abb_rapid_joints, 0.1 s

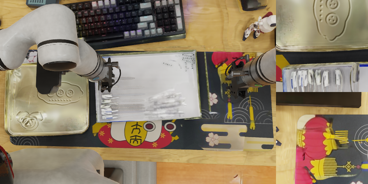R joints 9 53 -105 -97 -97 -83 -78, 233 -421 90, 0 0 -100, -100 -4 0, 18. L joints -92 -118 129 62 -71 -84 -173, 252 -99 61, 0 -8 -100, 100 1 0, 8. Camera 149 -202 714, 10 4 -99, 0 -100 -4
T_ROB_R: MoveAbsJ [9.3,52.6,-105.2,-97.2,-96.9,-82.7,-77.6], vmax, fine, tool0;
T_ROB_R: g_MoveTo 17.6;
T_ROB_L: MoveAbsJ [-92.0,-118.0,129.4,61.6,-71.5,-83.8,-172.5], vmax, fine, tool0;
T_ROB_L: g_MoveTo 8.1;

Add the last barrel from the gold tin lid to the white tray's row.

T_ROB_L: MoveAbsJ [-97.9,-122.4,127.3,51.0,-72.1,-81.5,-170.1], vmax, fine, tool0;
T_ROB_L: g_MoveTo 0.0;
